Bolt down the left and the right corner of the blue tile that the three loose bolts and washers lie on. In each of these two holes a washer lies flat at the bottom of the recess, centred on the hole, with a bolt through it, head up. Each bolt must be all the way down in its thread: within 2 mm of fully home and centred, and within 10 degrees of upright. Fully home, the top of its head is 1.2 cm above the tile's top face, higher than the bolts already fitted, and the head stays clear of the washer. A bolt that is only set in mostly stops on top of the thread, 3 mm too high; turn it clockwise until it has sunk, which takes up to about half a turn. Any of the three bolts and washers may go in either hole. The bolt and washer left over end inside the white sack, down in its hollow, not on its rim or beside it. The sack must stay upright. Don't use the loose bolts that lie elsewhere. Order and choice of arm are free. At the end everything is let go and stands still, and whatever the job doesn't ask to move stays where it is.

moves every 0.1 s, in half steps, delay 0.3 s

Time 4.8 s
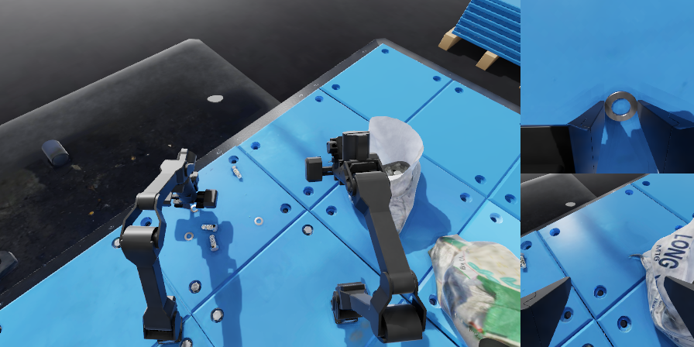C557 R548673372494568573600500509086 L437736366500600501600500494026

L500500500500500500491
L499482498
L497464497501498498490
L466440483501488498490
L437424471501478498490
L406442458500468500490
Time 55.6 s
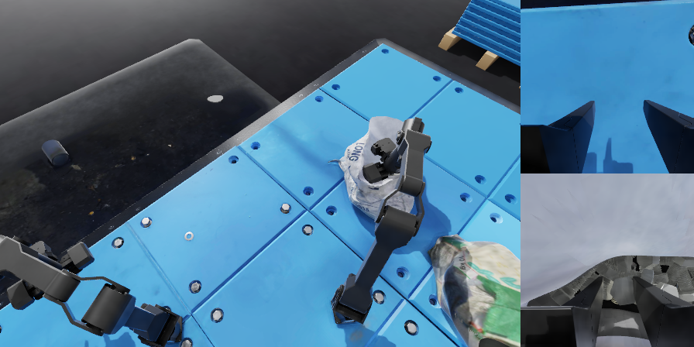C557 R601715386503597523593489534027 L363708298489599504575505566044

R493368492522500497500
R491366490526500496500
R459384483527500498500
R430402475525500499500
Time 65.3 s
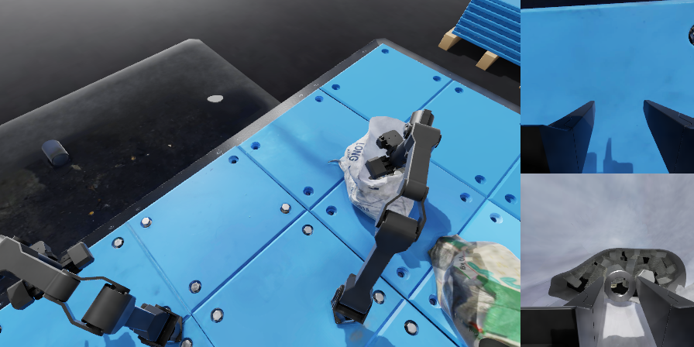C557 R601706385504596526593487533025 L363708298489599504575505566044

R501510502
hold
hold
hold
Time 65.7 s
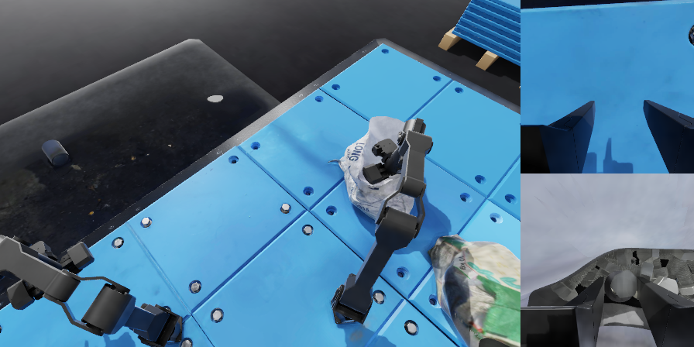C557 R601715385503597523594489534025 L363708298489599504575505566044

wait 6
R502498499500500500514
R500500500500500500512
R500500500500500500513
hold
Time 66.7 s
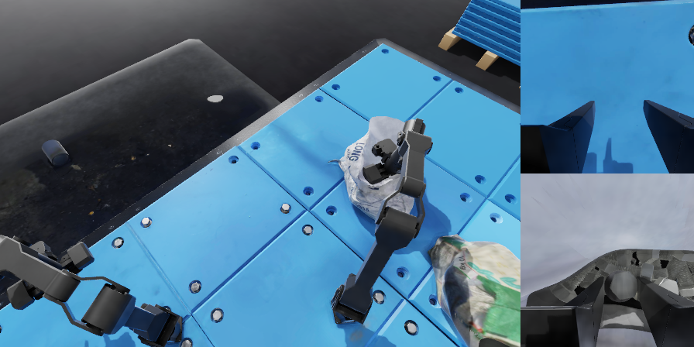C557 R601715385504597523593488534026 L363708298489599504575506566044

R499500498498500501505
hold
hold
hold
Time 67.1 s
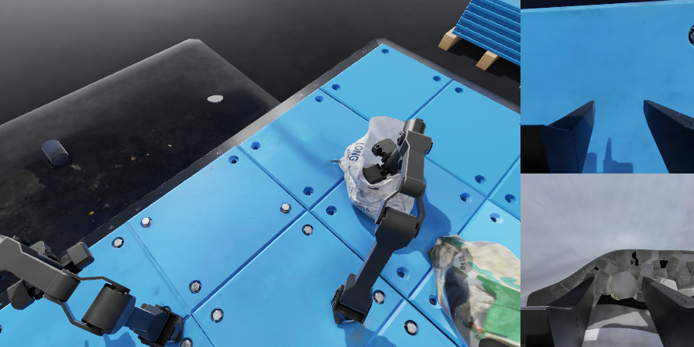C557 R601715385504597523593488534041 L363708298489599504575506566044

hold
R498482501502500499500
R498464501504500499500
R496420499512500498500
R493386498518500499500
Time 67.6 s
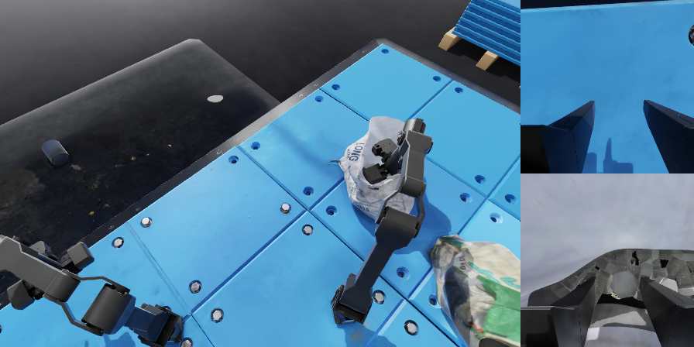C557 R601714385503597523594489534040 L363708298489599504575506566044

R491366497525498499500
R491364492529498498500
R491382492526500496500
R491398492522500497500
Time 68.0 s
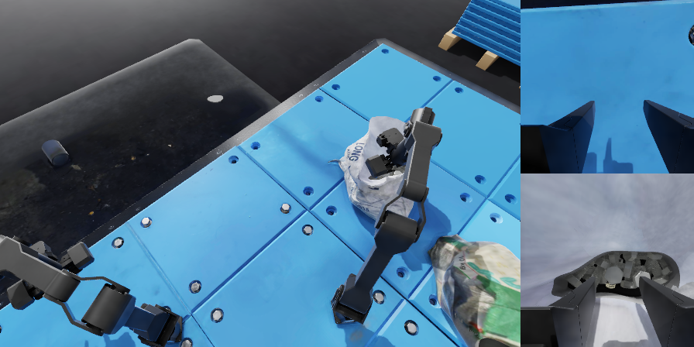C557 R600698386505595532593485533040 L363708298489599504575505566044

R494434495515500500500
R495458497510500499500
R499480498
R499492498
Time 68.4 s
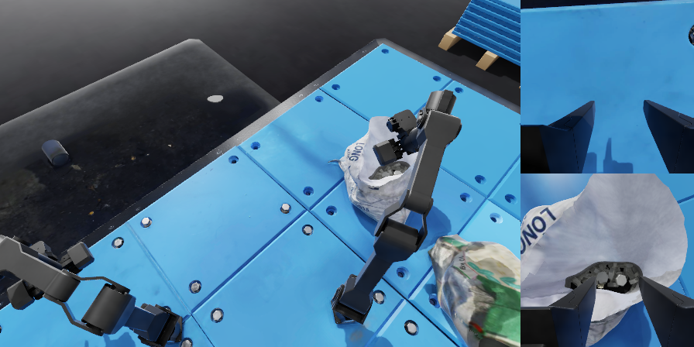C557 R599676385506588547593478530040 L363708298489599504575505566044

hold
hold
hold
hold
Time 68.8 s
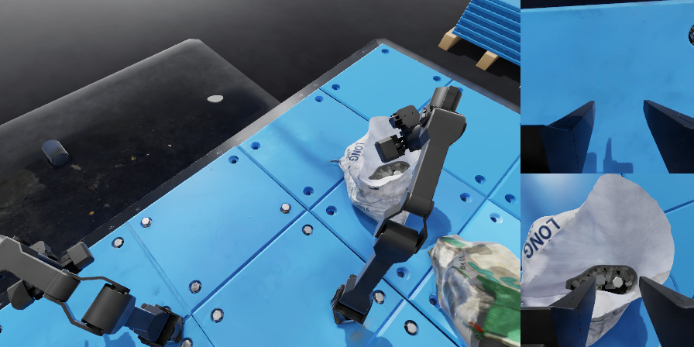C557 R599672385506587550593476529040 L363708298489599504575505566044

hold
hold
hold
hold
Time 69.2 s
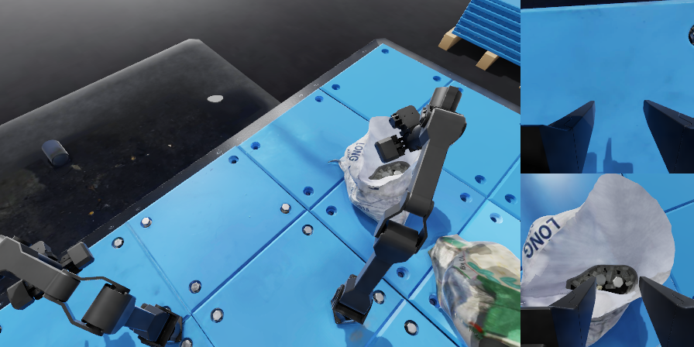C557 R599672385506587550593476529040 L363708298489599504575505566044

hold
hold
hold
hold
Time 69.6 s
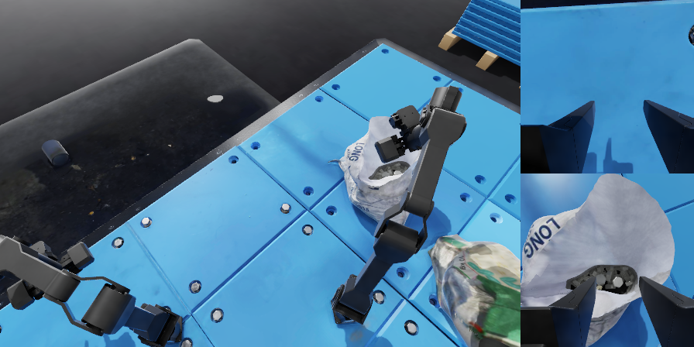C557 R599672385506587550593476529040 L363708298489599504575505566044

hold
hold
hold
hold
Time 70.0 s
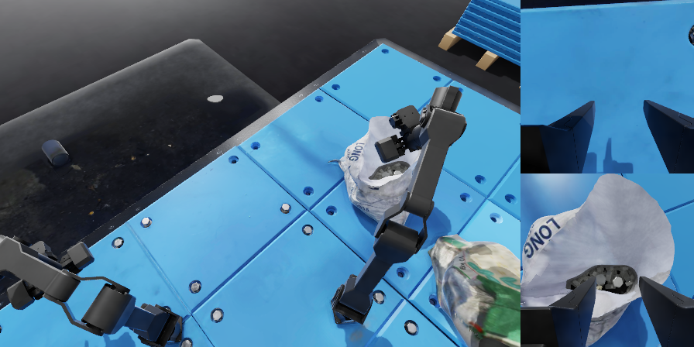C557 R599672385506587550593476529040 L363708298489599504575505566044

done
